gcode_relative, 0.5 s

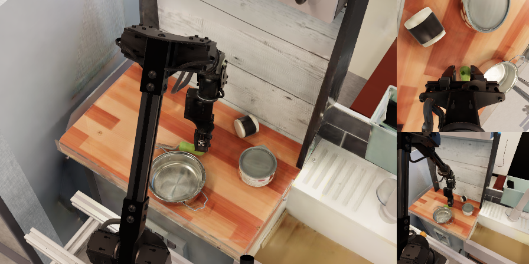R 290 89 28, -29 -9 -95, -85 -43 30, 25. Camera -191 -232 903, 46 32 -83, 57 -82 0

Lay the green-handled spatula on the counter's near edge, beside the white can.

G91 G1 X0.9 Y0.0 Z-1.5 A0.0 B-0.2 C0.0 S25.9
